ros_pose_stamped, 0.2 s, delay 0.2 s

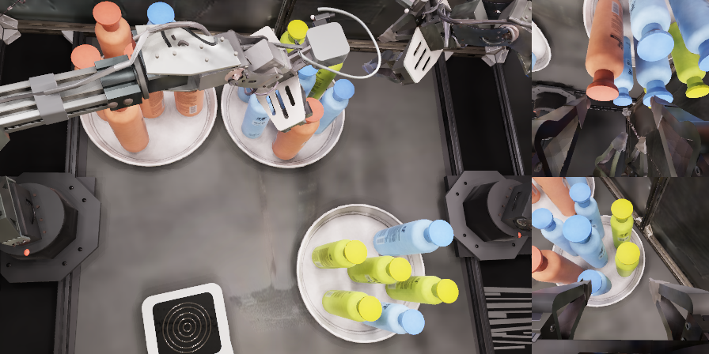R 254 -122 258, 31 46 -83, 83 -56 0, 65. L 175 29 252, 18 -56 -81, 95 31 0, 64. Camera -109 192 846, 23 -18 -96, -5 -98 17
right_pose: {position: {x: 0.2538, y: -0.1223, z: 0.2579}, orientation: {x: -0.845, y: -0.448, z: -0.257, w: 0.137}}
right_gripper: {position: 0.0654}
left_pose: {position: {x: 0.1747, y: 0.0290, z: 0.2516}, orientation: {x: 0.559, y: 0.769, z: -0.181, w: 0.251}}
left_gripper: {position: 0.0645}

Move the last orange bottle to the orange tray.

right_pose: {position: {x: 0.2538, y: -0.1224, z: 0.2578}, orientation: {x: -0.846, y: -0.447, z: -0.256, w: 0.137}}
right_gripper: {position: 0.0655}
left_pose: {position: {x: 0.1624, y: 0.0017, z: 0.2574}, orientation: {x: 0.569, y: 0.749, z: -0.206, w: 0.271}}
left_gripper: {position: 0.0656}
